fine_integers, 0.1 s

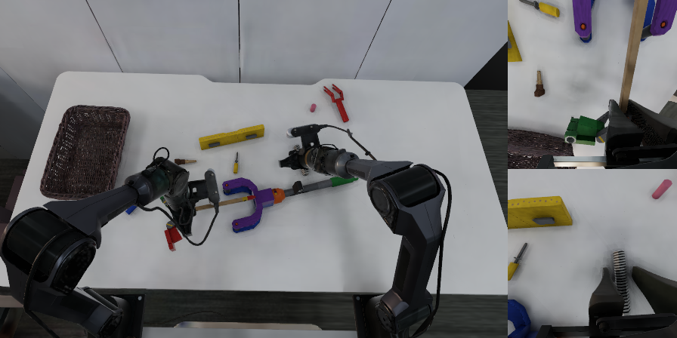R 431 -153 22, 48 12 -87, 23 -97 -1, 43. L 240 164 86, -1 0 -100, -97 -25 1, 20. Camera -9 15 903, 41 -3 -91, -1 -100 3
43070,-15282,2156,-29496,-3420,-7815,4281,23964,16359,8632,24744,-19265,-35,2035

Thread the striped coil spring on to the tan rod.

43694,-15240,1544,-29529,-3502,-7873,4360,23953,16367,8616,24743,-19267,-44,0
